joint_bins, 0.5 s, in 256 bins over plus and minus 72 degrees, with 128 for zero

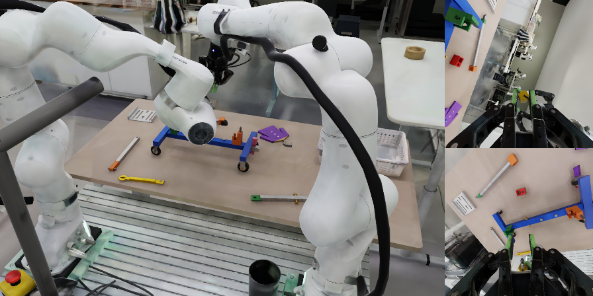R joints 49 14 -9 -90 14 114 61, 475 79 243, 0 26 -97, -37 -90 -24, 30. L joints -64 -10 -4 -142 85 94 124, 401 104 254, 92 38 -11, -1 32 95, 19. Camera -731 -326 829, 80 24 -55, 29 -96 0

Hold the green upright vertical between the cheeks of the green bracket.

127 124 128 125 126 119 111 92 123 108 124 122 118 125 141 1
